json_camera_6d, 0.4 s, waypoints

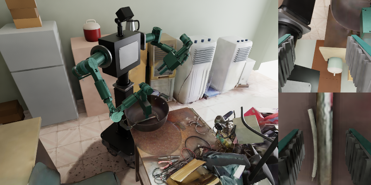R 55 186 1351, 9 78 61, 37 54 -75, 35. L 170 -172 1345, -69 62 37, 19 65 -73, 45. Base. Camera 1015, 0 -83 -56
{"right": {"position": [0.055, 0.186, 1.351], "rotation": [0.924, -0.298, 0.239, 0.370, 0.545, -0.752], "gripper": 0.035}, "left": {"position": [0.170, -0.172, 1.345], "rotation": [0.700, 0.433, 0.568, 0.195, 0.650, -0.735], "gripper": 0.045}, "base": [0.000, 0.000, 0.000]}

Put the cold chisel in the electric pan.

{"right": {"position": [0.144, 0.149, 1.223], "rotation": [0.981, -0.194, 0.014, 0.154, 0.729, -0.667], "gripper": 0.036}, "left": {"position": [0.170, -0.172, 1.345], "rotation": [0.699, 0.433, 0.569, 0.195, 0.650, -0.735], "gripper": 0.046}, "base": [0.000, 0.000, 0.001]}
